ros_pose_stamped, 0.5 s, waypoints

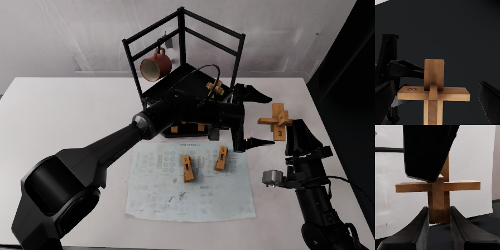R 286 -236 312, 94 16 31, -32 4 95, 24. L 307 -176 306, 2 -97 -23, 95 -5 31, 99. Camera 10 2 715, 57 2 -82, 2 -100 -1
right_pose: {position: {x: 0.2858, y: -0.2361, z: 0.3120}, orientation: {x: 0.358, y: 0.467, z: 0.595, w: 0.548}}
right_gripper: {position: 0.0242}
left_pose: {position: {x: 0.3070, y: -0.1757, z: 0.3060}, orientation: {x: 0.630, y: 0.466, z: -0.358, w: 0.507}}
left_gripper: {position: 0.0994}

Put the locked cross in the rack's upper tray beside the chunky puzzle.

right_gripper: {position: 0.0119}
left_pose: {position: {x: 0.2992, y: -0.1626, z: 0.3132}, orientation: {x: 0.628, y: 0.451, z: -0.370, w: 0.515}}
left_gripper: {position: 0.0850}
